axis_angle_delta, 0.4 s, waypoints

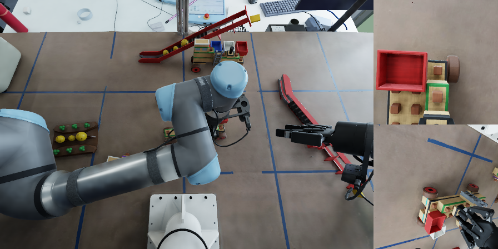R 308 -300 258, 35 63 -69, -32 77 55, 72. L 373 -101 118, 0 0 -100, -99 -10 0, 31. Camera 184 -5 699, 32 -2 -95, -3 -100 1

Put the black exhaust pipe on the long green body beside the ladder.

right position: 0.0 0.0 0.0; rotation: -0.64 -0.32 0.69 0.9; gripper: 7.1
left position: 0.0 0.0 -0.5; rotation: 0.02 0.00 -1.00 0.6; gripper: 0.0
